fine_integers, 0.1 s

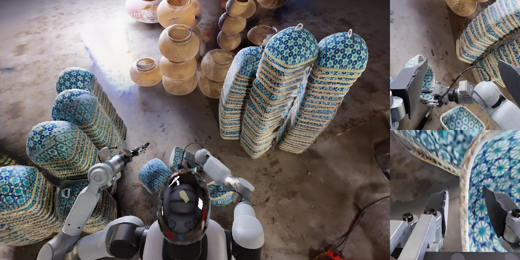R 508 118 154, -1 58 -82, 99 -9 -7, 35. L 450 266 616, 77 -37 -53, 3 -80 60, 71. Camera -92 -34 1604, 55 3 -83, 5 -100 0
50807,11836,15415,-19557,-17541,-5476,3457,45008,26635,61645,23044,4017,10629,7117

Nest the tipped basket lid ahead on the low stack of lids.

50672,11810,15075,-19558,-17520,-5389,0,45025,26649,61655,23049,4012,10645,7058
